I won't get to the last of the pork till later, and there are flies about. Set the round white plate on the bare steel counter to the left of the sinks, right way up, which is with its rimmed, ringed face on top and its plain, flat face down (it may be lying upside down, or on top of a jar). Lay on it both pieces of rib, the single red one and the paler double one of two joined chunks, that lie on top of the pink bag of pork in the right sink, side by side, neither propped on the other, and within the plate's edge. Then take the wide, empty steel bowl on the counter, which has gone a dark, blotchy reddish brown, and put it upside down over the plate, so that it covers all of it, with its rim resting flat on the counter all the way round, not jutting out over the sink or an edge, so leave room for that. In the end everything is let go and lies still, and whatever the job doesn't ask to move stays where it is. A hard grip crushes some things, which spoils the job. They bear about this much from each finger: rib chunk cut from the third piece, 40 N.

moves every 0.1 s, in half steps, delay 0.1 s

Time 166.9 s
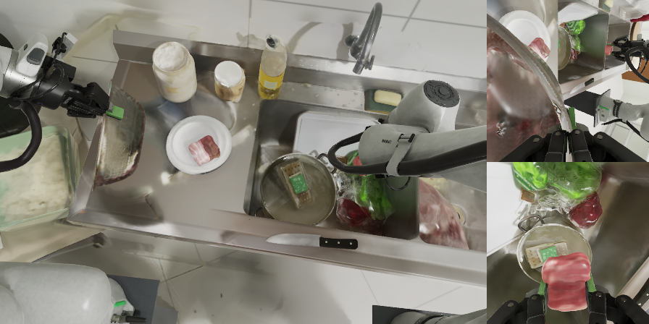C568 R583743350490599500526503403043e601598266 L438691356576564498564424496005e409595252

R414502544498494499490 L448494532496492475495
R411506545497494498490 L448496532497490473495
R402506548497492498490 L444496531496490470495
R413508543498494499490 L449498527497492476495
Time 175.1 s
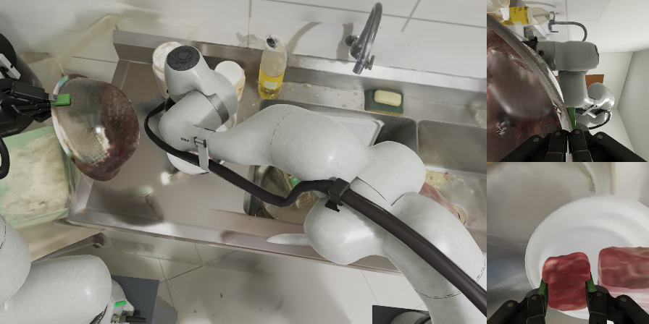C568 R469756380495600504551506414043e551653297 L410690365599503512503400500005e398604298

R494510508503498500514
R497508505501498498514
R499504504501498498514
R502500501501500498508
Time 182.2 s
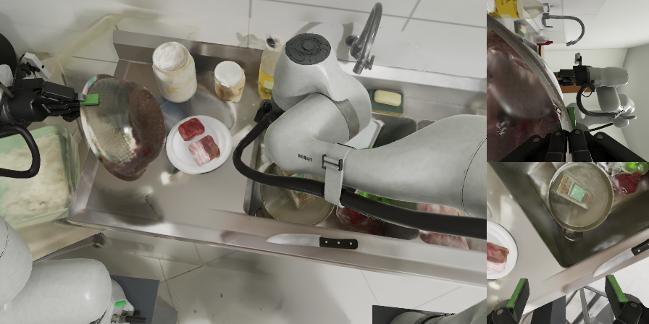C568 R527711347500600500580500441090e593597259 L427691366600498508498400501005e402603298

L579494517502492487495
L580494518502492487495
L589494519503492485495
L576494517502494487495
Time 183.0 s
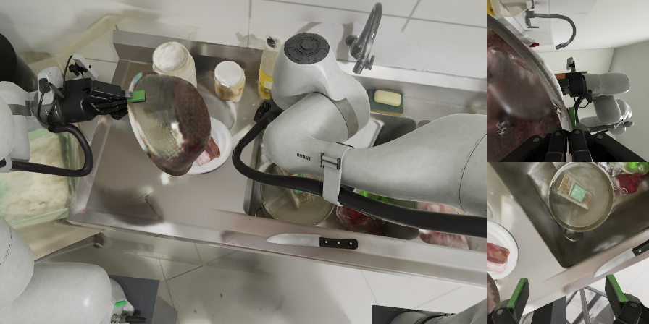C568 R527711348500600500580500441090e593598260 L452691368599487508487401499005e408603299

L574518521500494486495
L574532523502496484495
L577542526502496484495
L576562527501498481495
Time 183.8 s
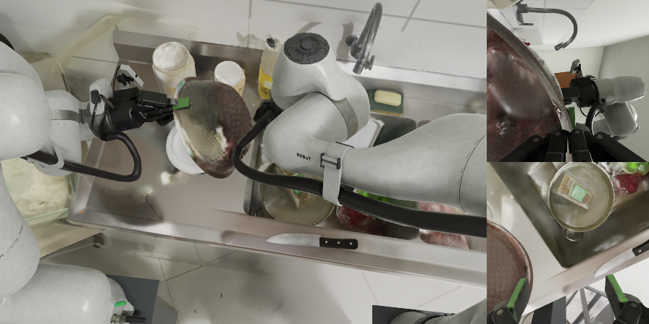C568 R527711348500600500580500441090e593598260 L474699368597478507479402498005e415609309

L512544531502498487495
L506538529501498488495
L503532527501496488495
L504528525501496488495
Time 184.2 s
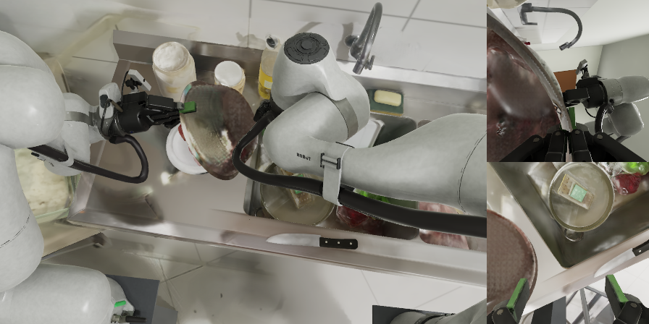C568 R527711348500600500580500441090e593598260 L476705369597477506477403497005e416614315

L504526522501496488495
L504526522500496490495
L502528521500496490495
L502524521500496490495
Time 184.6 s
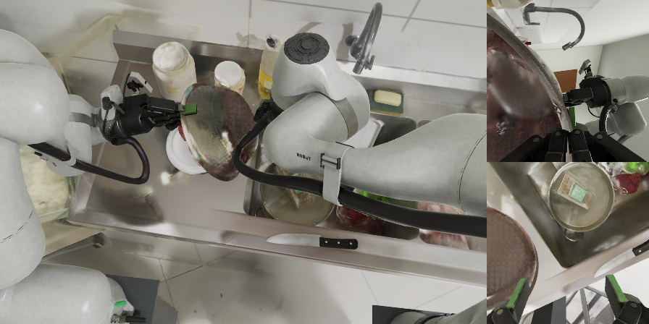C568 R527711348500600500580500441090e593598260 L477708370597477506477403497005e416616318

L502520521500496490495
L502514521501496488495
L503510520501496488495
L503510520501496488495
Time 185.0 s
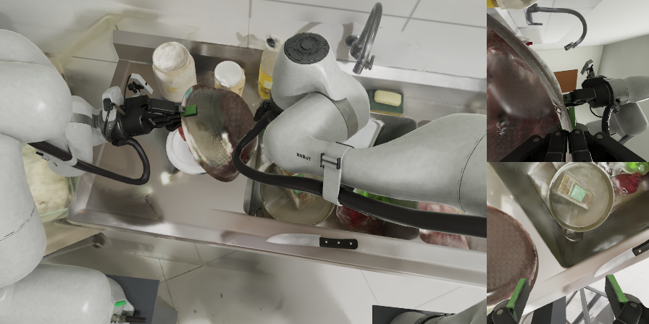C568 R527711348500600500580500441090e593598260 L477709370597477506477403497005e416617319

L502512518500496490495
L498512513499496494495
L494508508
L493502503
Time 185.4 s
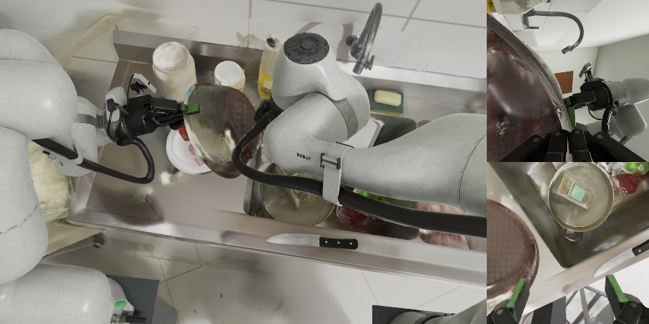C568 R527711348500600500580500441090e593598260 L477711372596473507473404497005e416620322

L496496499
L500494497
L502494497
L503494495
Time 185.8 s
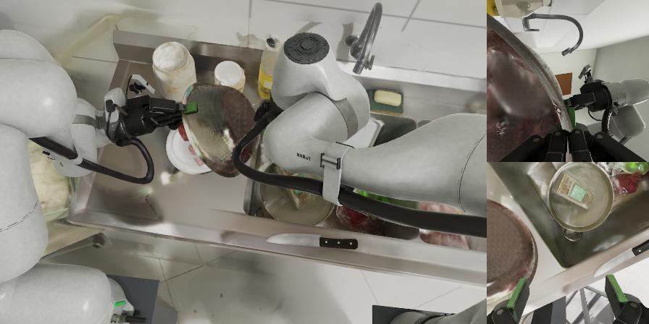C568 R527711348500600500580500441090e593598260 L477711373596472508472404497005e416621323

L502494497
L502494497
L500494497
L500494497
L500494497
L501496496
L501498496
L501502496
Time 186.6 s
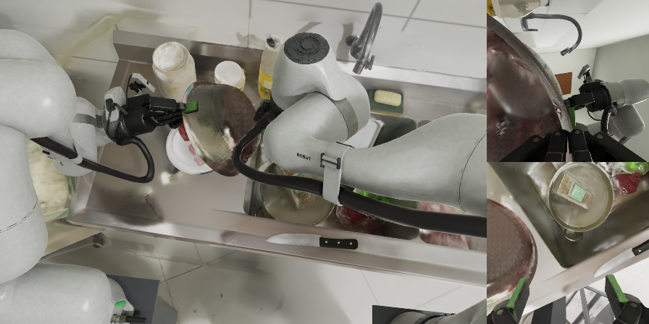C568 R527711348500600500580500440090e593598260 L477710373596472508472404496005e416621323

L501504496
L501504496
hold
hold
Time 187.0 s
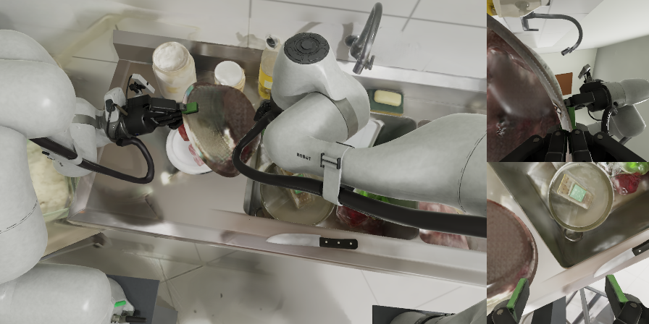C568 R527711348500600500580500440090e593598260 L477711372596472508473404496005e416620322

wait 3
L496502499
L491504499
L491504499
L491502499
L491502499500502500514
L491502499500502500507
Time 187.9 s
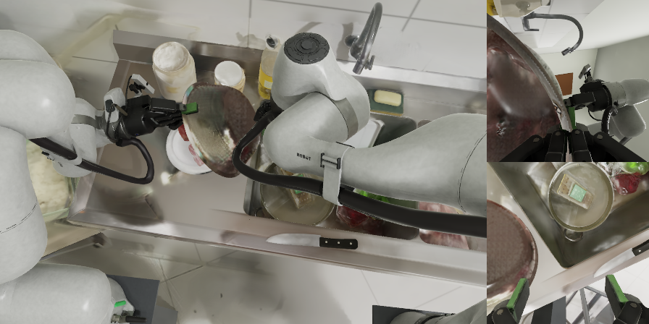C568 R527711348500600500580500440090e593598260 L477711372596473508473404496005e416620322

L491502499500502500507
L491504499
L492506497
L492508497
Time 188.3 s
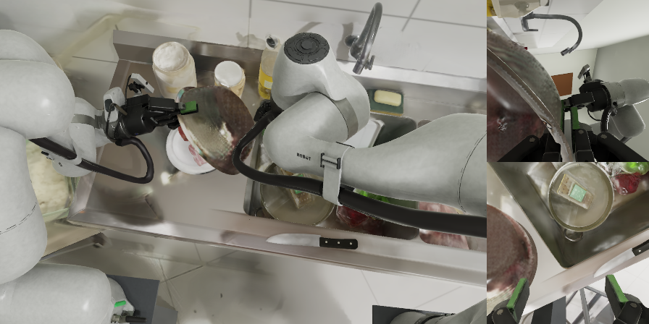C568 R527711348500600500580500440090e593598260 L476710373596473508473404496011e415620322

L495506497
L497506498
L498504499
L500504500
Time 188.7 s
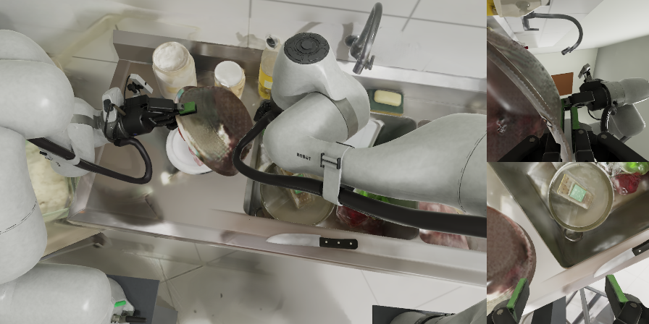C568 R527711348500600500580500440090e593598260 L476710372596473508473404496011e415620322

L500504500
L500504500
L490504500497498515500
L478502499495494531500
L477500498496492547523
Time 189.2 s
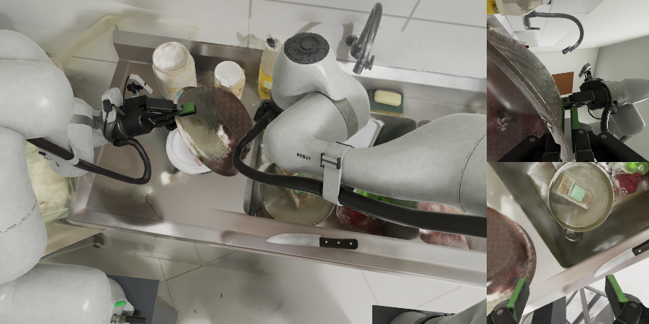C568 R527711348500600500580500440090e593598260 L475712372597475508475403497011e415619321

L483488493501492554523
L495478487508496557523
L504478481512498555509
L506486475523500551540
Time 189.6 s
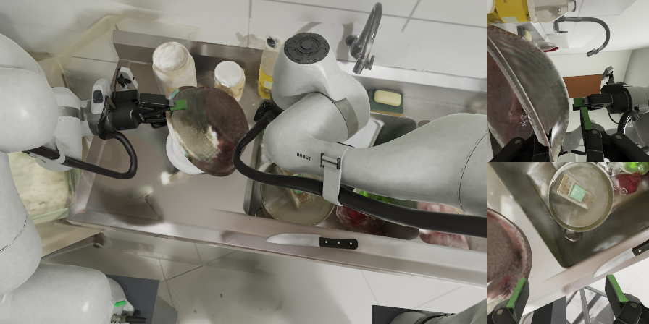C568 R527711348500600500580500440090e593598260 L471713374600500510500400497035e415610310

L501496471530502544540
L493506468539504538540
L489514467547508531526
L486522468551510524513
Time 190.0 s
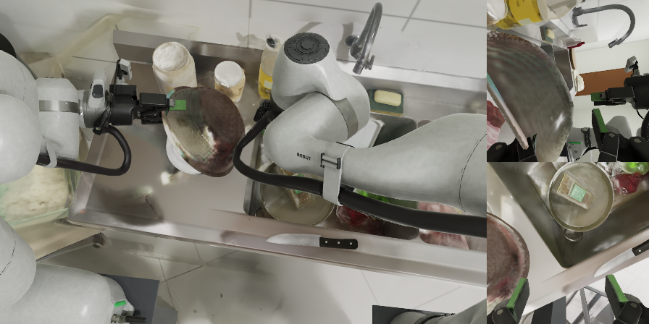C568 R527711348500600500580500440090e593598260 L470713371598520510521404483068e416602298

L485526470554512521500
L484532471555514519515
L481534472555514519515
L478540472555516519515
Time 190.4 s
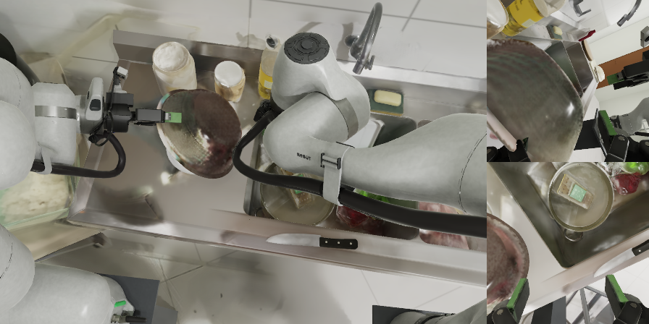C568 R527711348500600500580500440090e593598260 L467718368596527510528414458081e415601295

L475548473555516519500
L471556475554516517500
L467566477554518517500
L461578479552518517500
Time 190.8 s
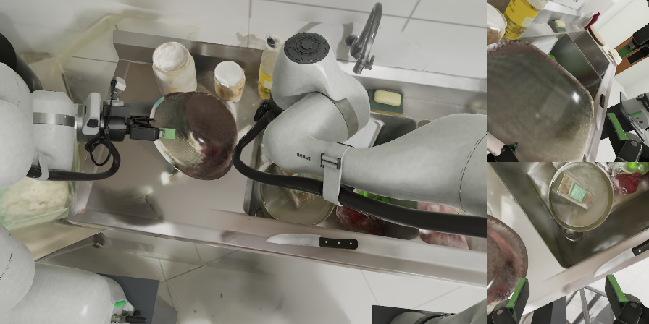C568 R527711348500600500580500441090e593598260 L462725363594533510530433432090e415602297

L457590481552520517500
L456596483548520519500
L456600486547520521500
L455598490540518523500
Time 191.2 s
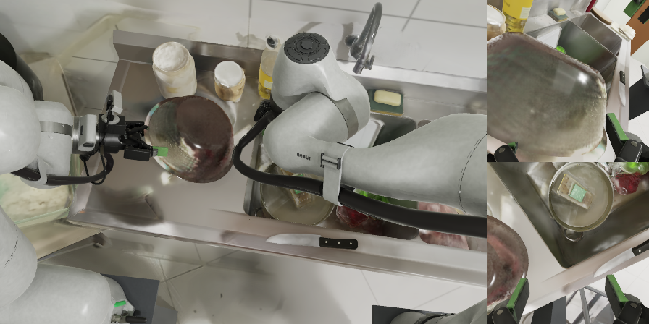C568 R527711348500600500580500440090e593598260 L457736360592537510529452417090e414604302

L456598496537518524500
L457594501530518526500
L458590504526516529500
L461582507521514532500
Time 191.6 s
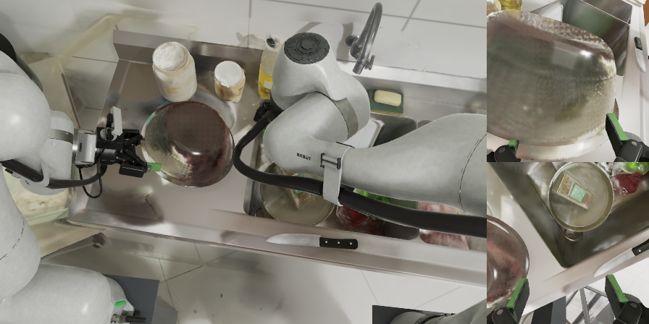C568 R527711348500600500580500441090e593598260 L450749357588546510526470408090e415608308

L467572508517512532500
L474564509513512536500
L480562508509512539500
L479548505508510533500
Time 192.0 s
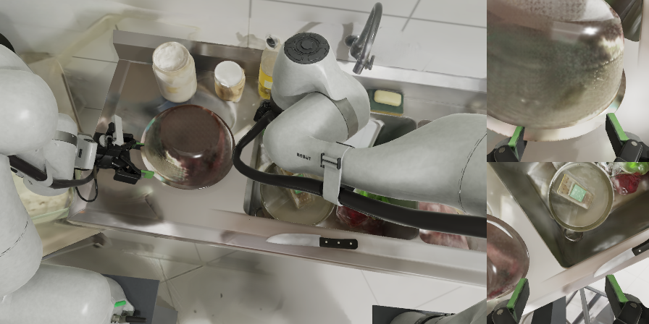C568 R527711348500600500580500440090e593598260 L443759357580560509526480406090e416610311

L478536504507508525500
L470516504507506515500
L462500502506504509500
L450464498504504508500
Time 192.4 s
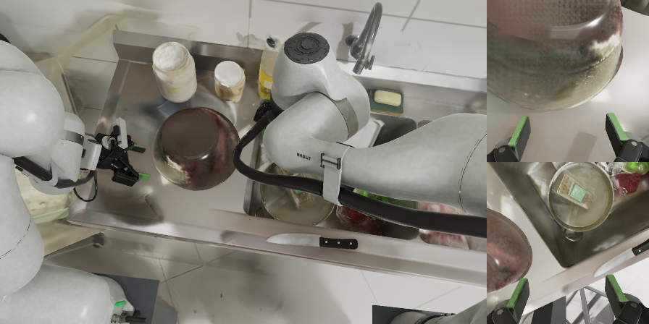C568 R527711348500600500580500440090e593598260 L440763356573568508525484405090e417610310

L442428498504502505500
L453382504505500511500
L473346503504498515500
L494322498503496520500
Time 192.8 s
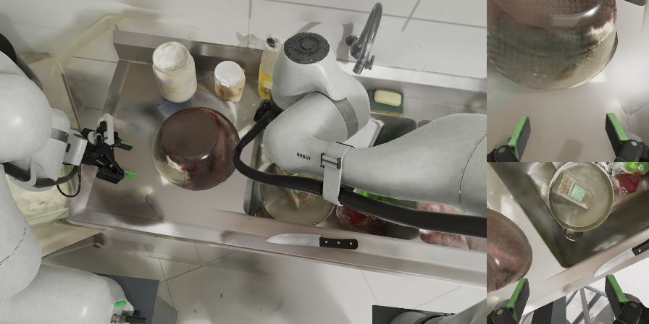C568 R527711348500600500580500440090e593598260 L431756357570571505523484404090e415606303

L507362490506496516500
L514362488507496517500
L516412482505498513500
L514448488503498510500
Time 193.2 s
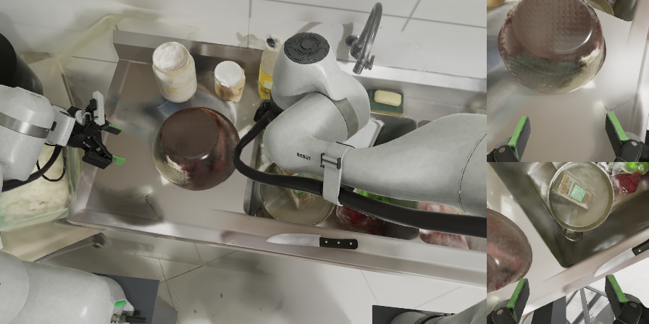C568 R527711348500600500580500440090e593598260 L429735357564577505525485404090e411596280

L514476490504498505500
L512496494
L511502495
L510500500
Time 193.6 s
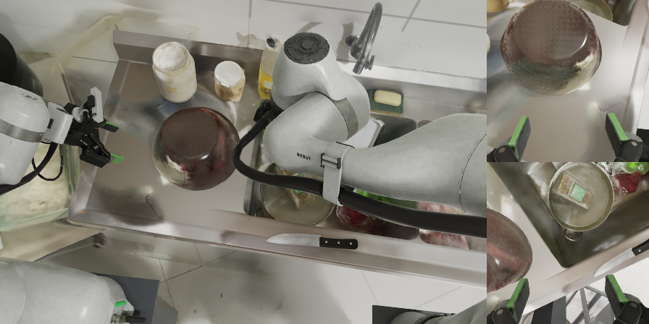C568 R527711348500600500580500440090e593598260 L429731356563578506526486404090e410595272

L510496500
L507494500
L503492500
L501492498
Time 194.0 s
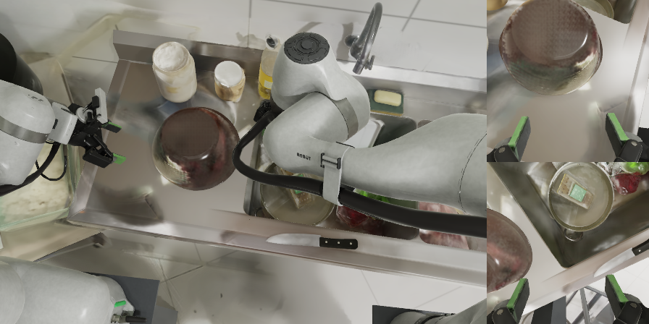C568 R527711348500600500580500440090e593598260 L430731356561579506526487404090e410595272

L501494498
hold
hold
hold
